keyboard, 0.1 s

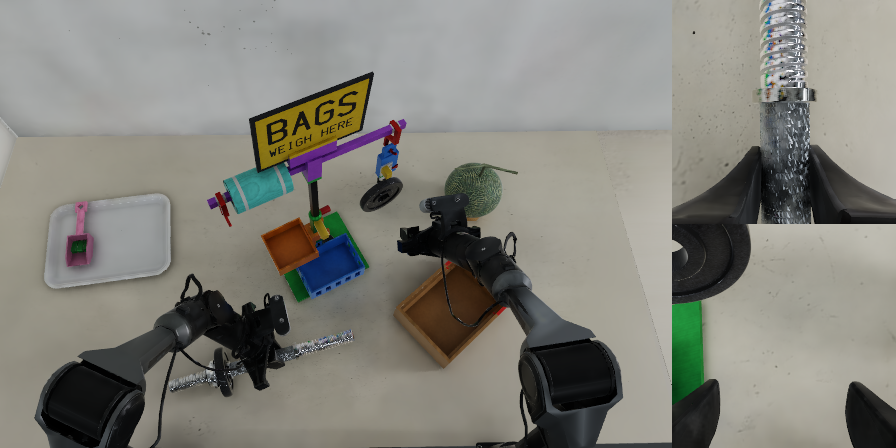R 171 932 430, -33 74 58, 94 20 28, 69. L -113 992 195, 43 89 -14, 24 -26 -93, 25. Camera 1046, 0 90 43, 100 0 0

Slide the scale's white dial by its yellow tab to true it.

R> d9 r6 w3 i3 e2 l3 x34 L> x25
